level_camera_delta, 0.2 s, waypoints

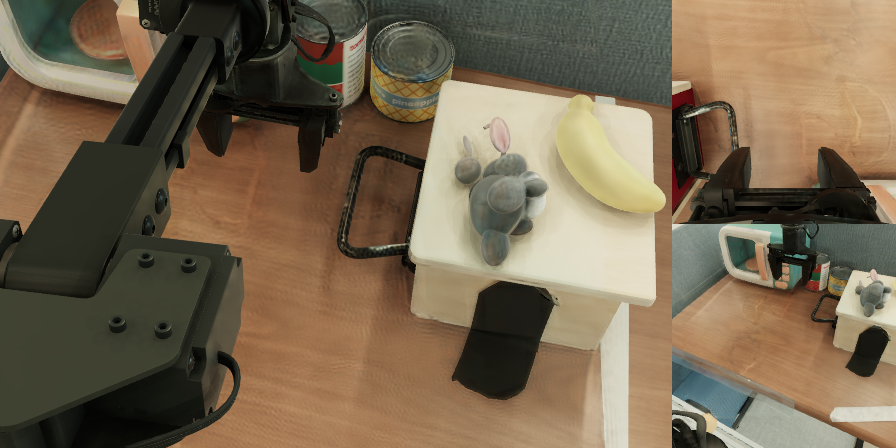R -46 465 363, -1 100 -1, -98 -1 21, 55. Camera 579, 0 84 54, 100 0 0

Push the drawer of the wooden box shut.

R489496502501498501501
